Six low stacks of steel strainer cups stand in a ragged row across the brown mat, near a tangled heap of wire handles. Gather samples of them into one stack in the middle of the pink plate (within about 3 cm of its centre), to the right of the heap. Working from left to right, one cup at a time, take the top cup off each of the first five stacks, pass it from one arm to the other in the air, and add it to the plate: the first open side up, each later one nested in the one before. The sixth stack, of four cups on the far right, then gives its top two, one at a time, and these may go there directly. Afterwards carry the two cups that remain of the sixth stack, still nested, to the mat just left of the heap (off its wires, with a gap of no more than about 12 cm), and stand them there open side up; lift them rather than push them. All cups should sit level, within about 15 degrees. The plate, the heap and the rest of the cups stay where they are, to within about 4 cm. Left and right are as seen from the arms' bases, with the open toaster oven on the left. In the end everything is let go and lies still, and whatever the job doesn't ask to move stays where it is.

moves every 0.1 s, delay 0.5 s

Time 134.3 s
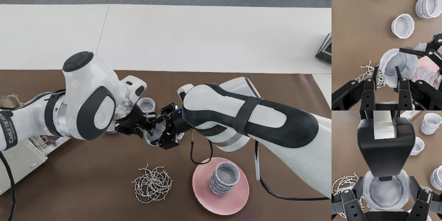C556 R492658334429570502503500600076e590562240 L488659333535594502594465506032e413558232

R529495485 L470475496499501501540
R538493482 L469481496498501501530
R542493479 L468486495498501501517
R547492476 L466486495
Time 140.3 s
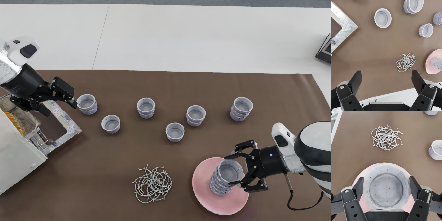C556 R550662302429571501502500600076e610555199 L431628335534594502594466507089e401555214

R498501497500500500510
R499499498
R500498500
R500498500
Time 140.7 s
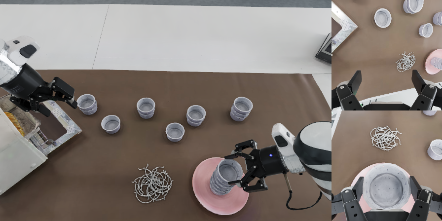C556 R550663303429570503503499600077e610555200 L431628335534594502594466507089e401555214

R500498500
R500498500
R500498500
R500498500
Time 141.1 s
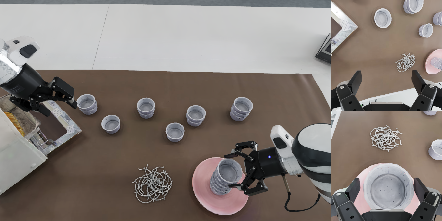C556 R549663302429570503503499600089e611555199 L431628335534594502594466507089e401555214

R507491500
R514484500
R530472504
R544463506500498500500
R548470515
R546481524
R540494529497498497500
R534506534496496496500
R532515539496495496500
R532521543496495496500
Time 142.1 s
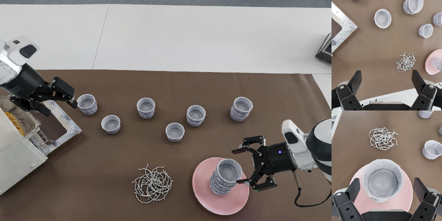C556 R556658305427569504503497600089e612555198 L431628335534594502594466507089e401555214

R526521533495495496500
R526521532495495496500
R527519533496495496500
R531517537496495497500
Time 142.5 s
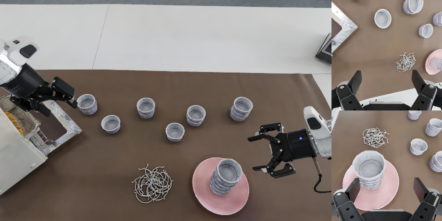C556 R566652313426567507505496600089e613555201 L431628335534594502594466507089e401555214

R526514528496495497500
R528516530496495497500
R528517532496495497500
R531518536496495497500
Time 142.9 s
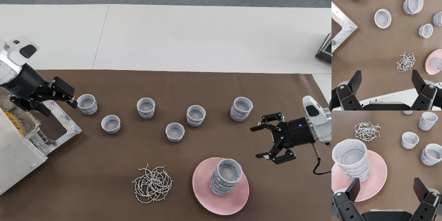C556 R572656324427568506504496600089e611555214 L431628335534594502594466507089e401555214

R526516527496496497500
R527517529496495497500
R527518531496495498500
R530517536496495498500
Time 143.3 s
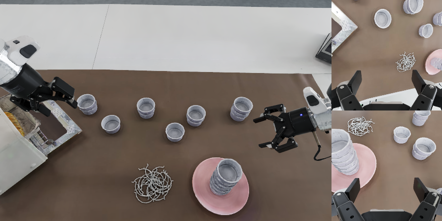C556 R578658334427568505504497600089e610556226 L431628335534594502594466507089e401555214

R525516528496496498500
R526518530496496498500
R526518532496496498500
R529518536497496499500
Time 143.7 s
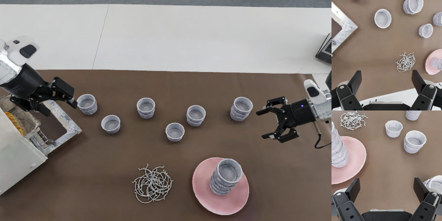C556 R584661343428569504503497600089e610559236 L431628335534594502594466507089e401555214

R524515528497496499500
R524518530496496499500
R523519533496496500500
R524521539496496500500
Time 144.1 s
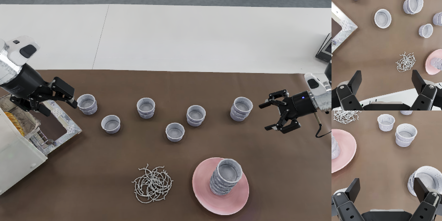C556 R590663353428570503502497600089e610563246 L431628335534594502594466507089e401555214

R520518530497496500500
R510523528496497500500
R501524524496497501500
R495523522497498501500
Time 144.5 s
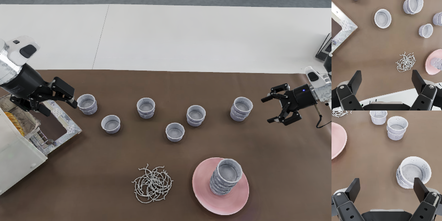C556 R596666362429570503501497600089e611568256 L431628335534594502594466507089e401555214

R494521520497498502500
R496519517497499502500
R499514513497500502500
R499512509496500502500
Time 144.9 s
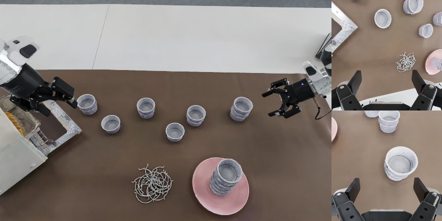C556 R600670371430572501499498600089e612575265 L431628335534594502594466507089e401555214

R498511507496500502500
R496510506496500502500
R495511506496501502500
R495511506496501502500
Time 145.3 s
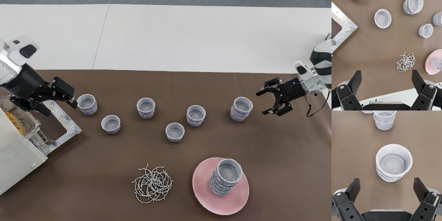C556 R598675376430572499496497600089e611580270 L431628335534594502594466507089e401555214

R496512506496501502500
R498510505497501501500
R500509504497501501500
R501507504497502501500
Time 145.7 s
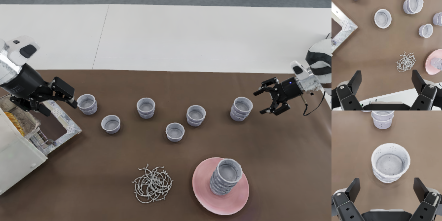C556 R597677377430572499495497600089e611582272 L431628335534594502594466507089e401555214

R502507504497502501500
R502507504497502501500
R502507504497502501500
R502506504497501501500
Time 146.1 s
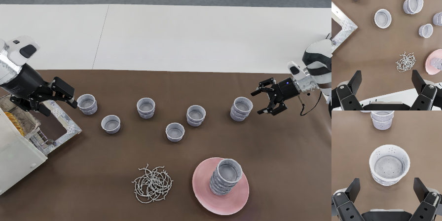C556 R595678378430571498495498600089e611583273 L431628335534594502594466507089e401555214

R502505503
R502503501
hold
R500498497
R499497496
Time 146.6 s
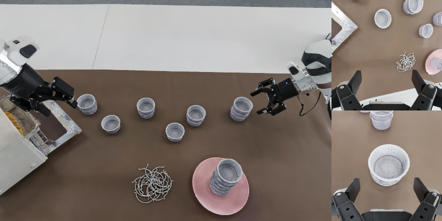C556 R595679378430571498496499600089e611584273 L431628335534594502594466507089e401555214

R499497496
R500499497
R501499497
R501500497
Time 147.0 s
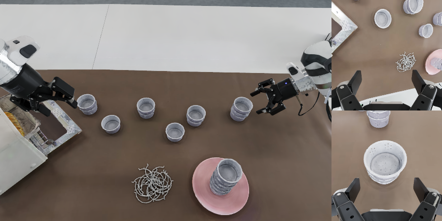C556 R595681380429571498497500600089e612586275 L431628335534594502594466507089e401555214

R501500497
R501500497
R501500497
R501500497
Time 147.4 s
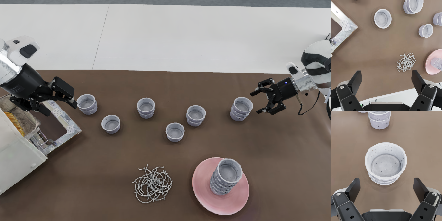C556 R595680380429570497496501600089e612586275 L431628335534594502594466507089e401555214

R501500497
R501499498
R501499498
R500499498
R500499499
R492499498
R483500498
R477501498
R474503498
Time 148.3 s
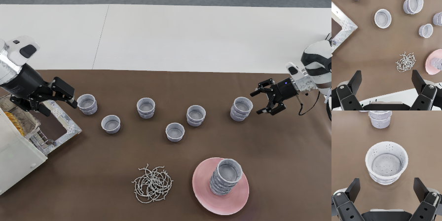C556 R595680379429570497496501600089e612586275 L431628335534594502594466507089e401555214

R477504499
R482504500
R486503501
R488502501502503499500
R489502501502503500500
R488502501501503500500
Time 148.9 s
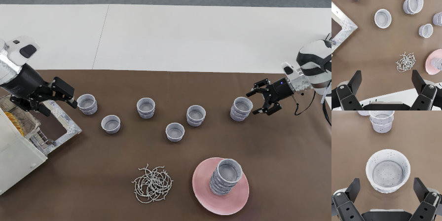C556 R590680379429570495494502600089e611585275 L431628335534594502594466507089e401555214

R487502501
R489502502
R491502503
R494501503502502500500
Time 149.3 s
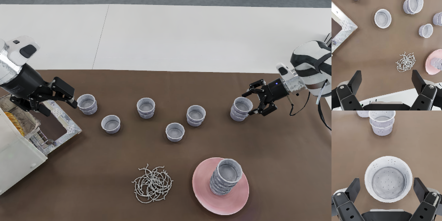C556 R586681378429571495494502600089e609585274 L431628335534594502594466507089e401555214

R495501504502502500500
R496501504502502500500
R496501503502503500500
R496501502
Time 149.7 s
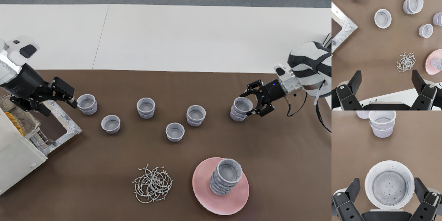C556 R584681378429571494494502600089e609584274 L431628335534594502594466507089e401555214

R496500501
R497498501
R498498502
R499499502
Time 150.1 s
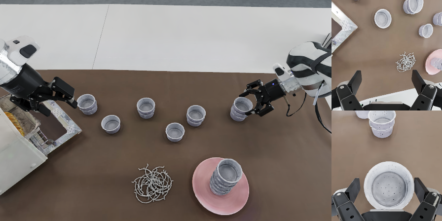C556 R583681378430571495495502600089e608584274 L431628335534594502594466507089e401555214

hold
hold
hold
hold
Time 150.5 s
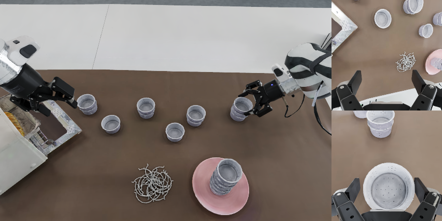C556 R582681378430571497496501600089e608583273 L431628335534594502594466507089e401555214

hold
hold
hold
hold
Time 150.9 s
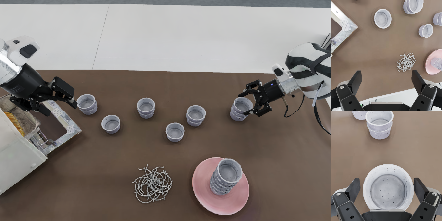C556 R582681378429571498497501600089e608583273 L431628335534594502594466507089e401555214

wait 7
R501501501500499500460
R501501501500499500460
R501501501500500500460
R501501501500500500460
R501501501500500500460
R500501501500500500460
hold
hold
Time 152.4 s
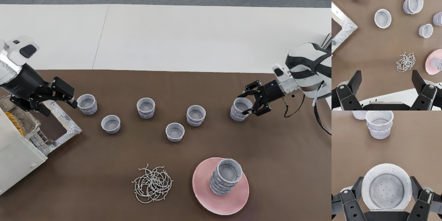C556 R582681378429571498497500600077e608583273 L431628335534594502594466507089e401555214

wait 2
R500493501
R500486501
R500477501
R500470499
R499454495
R499439491
R495427480497502500490
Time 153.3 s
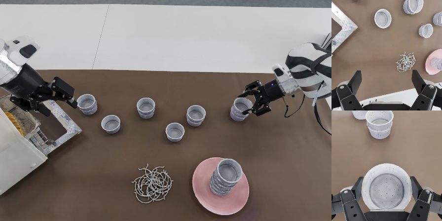C556 R582681379429571498497500600077e608583273 L431628335534594502594466507089e401555214

R493422469497502499490
R490435456496502498490
R488452446496501497490
R484467440496501496490
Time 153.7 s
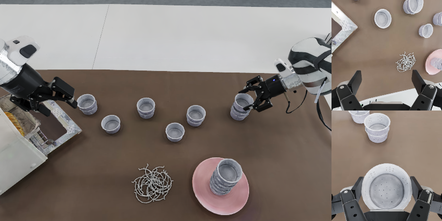C556 R582675381429570499496498600077e608582271 L431628335534594502594466507089e401555214

R487481448496501496490
R486489448497501496490
R486494446497502496490
R484496441497502495490
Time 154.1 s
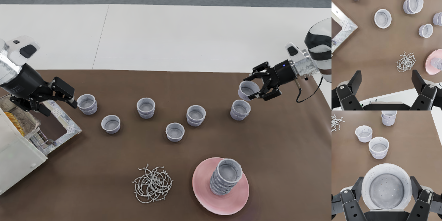C556 R580654378427568501498497600077e608574264 L431628335534594502594466507089e401555214

R487496449498502495490
R486495447498502495490
R485495444498502495490
R484495440498502495490
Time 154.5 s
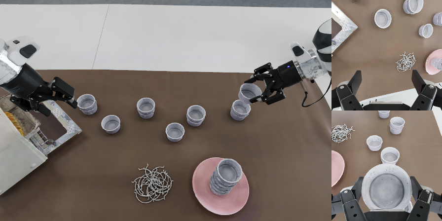C556 R575647367426568500498498600077e607566253 L431628335534594502594466507089e401555214

R488496448499501495490
R487496446499501495490
R487496444499501495490
R485497440498502495490
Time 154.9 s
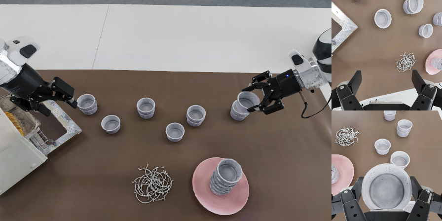C556 R570646357426568500499499600077e607561243 L431628335534594502594466507089e401555214

R488497449499502495490
R488497447499502495490
R488497445499502496490
R486497441499502496490
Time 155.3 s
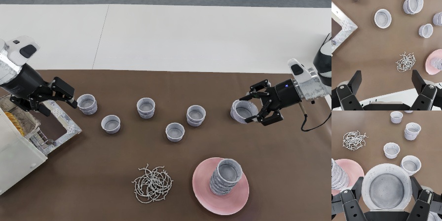C556 R566645346426568500500499600077e607558233 L431628335534594502594466507089e401555214

R489497450500502496490
R488496449500502496490
R486496447500502496490
R484496443500502496490
